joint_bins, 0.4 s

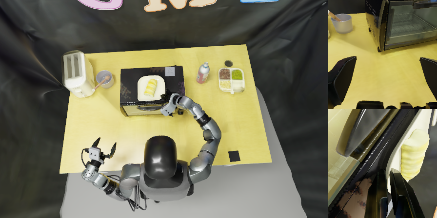R joints -76 -40 34 8 -25 -14 60, 380 3 219, 47 62 -63, 33 54 78, 4. L joints 12 17 79 -41 -23 50 -82, 155 285 183, 91 -33 -25, -33 -94 5, 82. Camera -22 -5 1149, 34 0 -94, -2 -100 -1

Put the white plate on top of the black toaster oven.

128 128 127 128 129 128 129 0 128 128 128 128 128 128 128 255
